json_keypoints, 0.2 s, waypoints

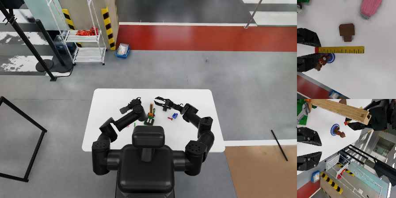R 614 -65 122, 52 79 -32, 81 -35 47, 17. L 572 123 79, 44 9 -89, 76 49 43, 15. Camera -189 -4 1384, 54 0 -84, 1 -100 1
{"right": {"points": [551.9, -160.1, 159.9, 599.5, -58.7, 113.2, 629.2, -71.3, 130.4]}, "left": {"points": [518.5, 112.2, 185.9, 585.2, 131.2, 86.4, 558.3, 114.0, 71.3]}}

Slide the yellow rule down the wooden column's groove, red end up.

{"right": {"points": [552.7, -158.7, 161.0, 600.4, -57.3, 114.5, 629.7, -69.8, 131.4]}, "left": {"points": [502.7, 97.0, 187.6, 575.3, 119.5, 94.3, 560.6, 111.9, 83.1]}}
